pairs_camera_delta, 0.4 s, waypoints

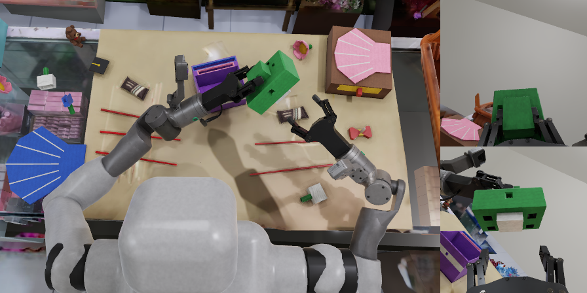R 195 -85 891, -70 -71 -5, 63 -59 -51, 72. L 81 -160 851, 86 -41 -32, 7 71 -70, 38. Camera 1040, -1 -31 -95

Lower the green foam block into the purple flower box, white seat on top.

R: position x=-6 y=-1 z=-3 rotation rx=+0.6 ry=-0.4 rz=-0.3 | L: position x=+0 y=+0 z=+0 rotation rx=-0.1 ry=+0.0 rz=+0.0 grip=-13
